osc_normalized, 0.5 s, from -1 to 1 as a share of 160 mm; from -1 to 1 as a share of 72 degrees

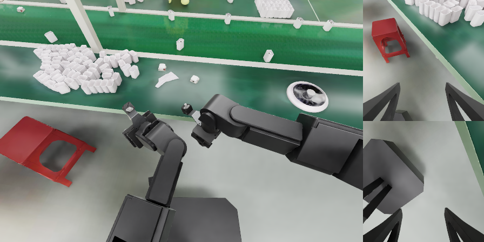R 447 -60 81, 0 0 -100, 78 -63 0, 59. L 487 194 89, 52 63 -58, 77 -64 -1, 66. Base. Camera 218 24 593, 50 1 -87, 1 -100 0

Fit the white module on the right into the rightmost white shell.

[0.000, 0.000, 0.000, 0.000, 0.000, 0.000, -0.20, 0.000, 0.000, 0.000, 0.000, 0.000, 0.000, -0.35, 0.158, -0.025, 0.007]
